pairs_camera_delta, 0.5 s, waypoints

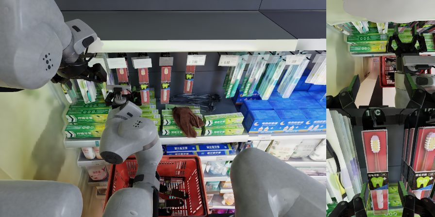R -156 -83 806, -2 -67 74, 100 0 2, 62. L -241 -71 596, -4 34 94, 100 -3 5, 88. Camera 733, 1 -73 -68

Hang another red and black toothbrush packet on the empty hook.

R: position x=-8 y=-12 z=+10 rotation rx=+0.3 ry=-0.1 rz=-0.1 grip=-1
